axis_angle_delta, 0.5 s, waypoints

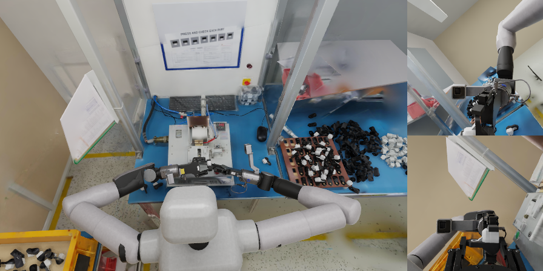R 316 -72 238, 24 95 21, 61 2 -79, 50. L 327 -60 229, 4 -100 8, -79 -8 -61, 36. Camera -136 -25 1158, 56 -2 -83, -8 -100 -3

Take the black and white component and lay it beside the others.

right position: 0.0 -0.2 -0.1; rotation: 0.42 0.04 -0.91 0.2; gripper: 6.9
left position: 0.1 0.2 0.1; rotation: -0.59 0.11 0.80 0.4; gripper: 0.0
